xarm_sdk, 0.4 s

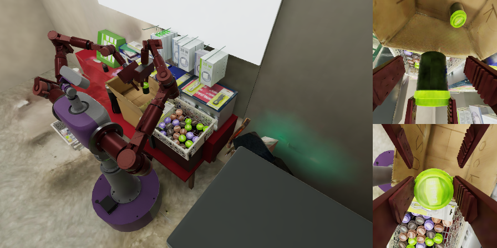R 465 100 311, -4 21 -98, 98 19 0, 43. L 460 140 272, 12 -61 -78, 98 20 0, 71. Camera -185 -802 1137, 50 41 -76, 63 -77 0
right.set_servo_cartesian([464.8, 100.3, 310.7, 180.0, -12.3, 101.0])
right.set_gripper_position(394)
left.set_servo_cartesian([460.1, 139.8, 272.5, 180.0, 38.3, 101.3])
left.set_gripper_position(656)

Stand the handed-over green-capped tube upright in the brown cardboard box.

right.set_gripper_position(293)
left.set_servo_cartesian([462.2, 104.2, 255.9, 180.0, 38.2, 101.3])
left.set_gripper_position(645)
